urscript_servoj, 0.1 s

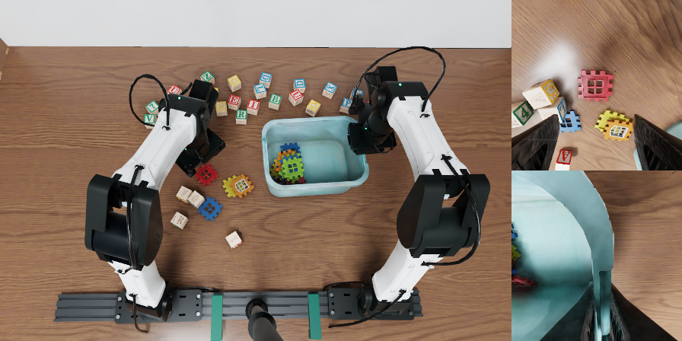R joints 1 112 91 -70 -1 -3, 364 -244 103, -1 1 -100, 6 -100 -1, 13. L joints -17 110 85 -66 0 -60, 340 156 89, -1 0 -100, 71 -71 -1, 69. Camera 20 37 893, 35 -2 -94, -1 -100 2
servoj([0.0230, 1.9553, 1.5894, -1.2278, -0.0214, -0.0562]) # right
rq_move(222) # right
servoj([-0.2918, 1.9135, 1.4846, -1.1564, 0.0048, -1.0538]) # left
rq_move(79) # left

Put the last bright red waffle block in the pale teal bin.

rq_move(240) # right
servoj([-0.2918, 1.9161, 1.4792, -1.1572, 0.0082, -1.0528]) # left
